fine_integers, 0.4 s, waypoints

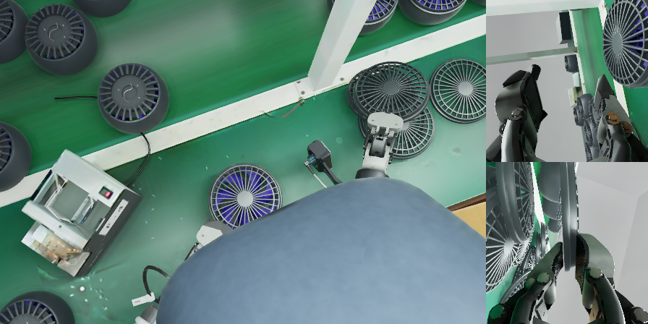R 302 -310 110, 76 -62 -17, 30 12 95, 12. L 221 37 165, 58 -80 -18, -11 14 -98, 51. Camera 182 15 1024, 15 -6 -99, -38 -93 0
30208,-30989,10973,14641,9756,4380,1191,22100,3706,16512,-6639,20434,-17050,5081

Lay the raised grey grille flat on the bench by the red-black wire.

29571,-30631,11349,14591,10144,5056,0,22092,3703,16507,-6646,20444,-17038,5052
